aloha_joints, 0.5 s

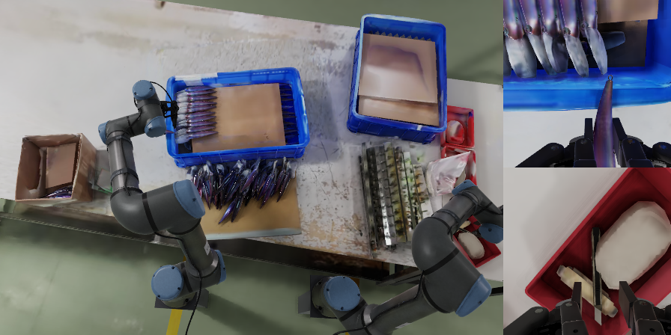R joints -141 -118 -93 -60 90 56, 293 -883 92, 0 1 -100, -95 31 0, 35. L joints -67 -110 -91 -70 89 104, 616 420 182, 1 -1 -100, -99 -15 -1, 19. Camera -122 2 1629, 38 2 -93, 6 -100 0
[-1.168, -1.912, -1.580, -1.215, 1.559, 1.810, 0.22, -2.469, -2.052, -1.618, -1.043, 1.575, 0.975, 0.40]

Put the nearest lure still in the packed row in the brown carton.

[-0.834, -1.931, -1.491, -1.318, 1.628, 2.045, 0.00, -2.469, -2.052, -1.618, -1.043, 1.575, 0.975, 0.40]
